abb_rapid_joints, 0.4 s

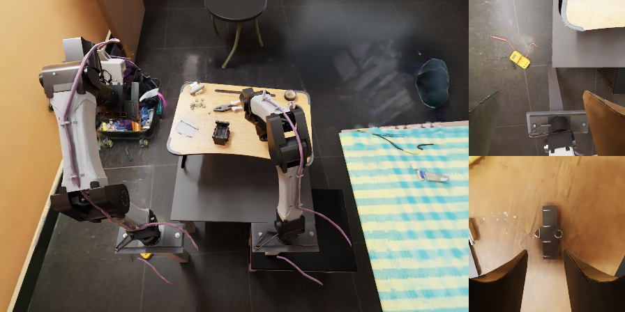R joints 15 121 88 -61 38 99, 389 -202 31, 11 -61 -78, -99 -15 -3, 39. L joints 10 87 110 -88 6 11, 278 271 301, 45 -2 -89, -3 -100 1, 87. Camera -153 -33 892, 46 -2 -89, -1 -100 2
T_ROB_R: MoveAbsJ [15.4,120.9,87.5,-60.7,38.1,98.7], vmax, fine, tool0;
T_ROB_R: g_MoveTo 38.8;
T_ROB_L: MoveAbsJ [10.4,86.7,110.5,-87.7,5.6,10.7], vmax, fine, tool0;
T_ROB_L: g_MoveTo 87.0;

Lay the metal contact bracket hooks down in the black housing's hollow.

T_ROB_R: MoveAbsJ [15.3,123.0,87.1,-59.7,39.1,98.7], vmax, fine, tool0;
T_ROB_R: g_MoveTo 38.3;
